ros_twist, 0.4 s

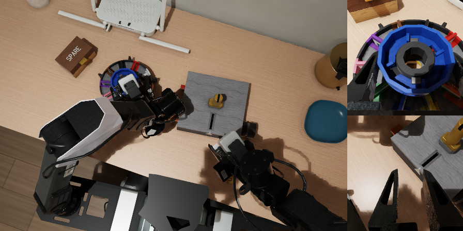R 222 -63 159, 50 62 -61, 78 -63 -1, 27. L 354 220 73, 65 63 -43, 69 -72 -1, 79. Camera 99 21 929, 22 5 -98, 21 -98 0

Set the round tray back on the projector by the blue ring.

right_twist: {linear: {x: -0.097, y: -0.080, z: 0.000}, angular: {x: -0.01, y: 0.00, z: 0.00}}
right_gripper: {position: 0.028}
left_twist: {linear: {x: -0.001, y: -0.016, z: 0.055}, angular: {x: 0.02, y: 0.04, z: -0.17}}
left_gripper: {position: 0.038}
